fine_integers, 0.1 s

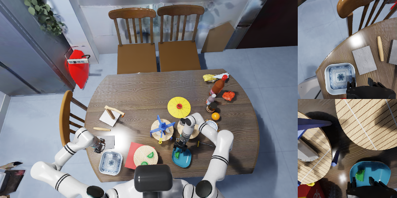R 240 -203 66, -37 16 -91, -40 -92 0, 42. L 270 295 170, 0 0 -100, 94 -33 0, 42. Camera 71 -10 1302, 42 -1 -91, -5 -100 -2
23961,-20275,6591,-29298,6125,6171,4185,26976,29533,17012,25567,18185,-26,4156

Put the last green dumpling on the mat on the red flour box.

22758,-19854,4281,-29212,6397,6161,4220,26971,29541,17010,25572,18185,-20,4199
